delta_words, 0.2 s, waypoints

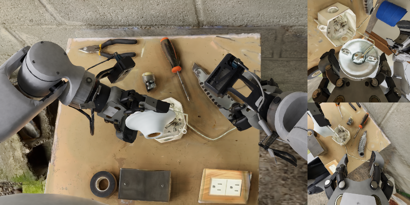R -4 812 265, -54 71 46, 65 0 76, 67. L -172 853 236, 75 59 -29, 65 -73 19, 115. Camera 956, -19 93 30, 98 20 0

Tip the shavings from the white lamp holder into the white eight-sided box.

R right 0 open 1 L left 7 down 1 near 10 tipaway 9 cw 3 tipright 2 close 6
